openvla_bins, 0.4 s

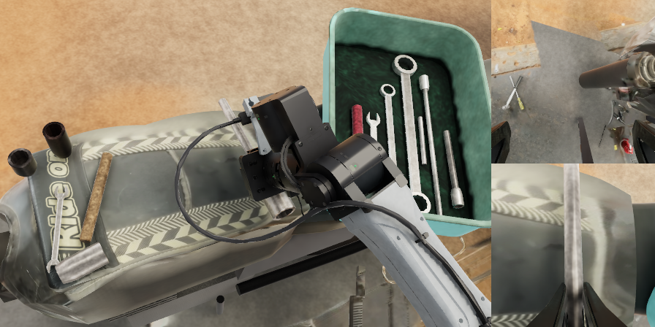R 20 2 698, -33 -4 94, 90 -32 30, 14. L -484 138 519, -25 1 97, 96 -15 24, 98. Camera 752, 13 -46 -88

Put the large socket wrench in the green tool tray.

128 125 124 128 127 129 0 128 128 128 128 128 128 255
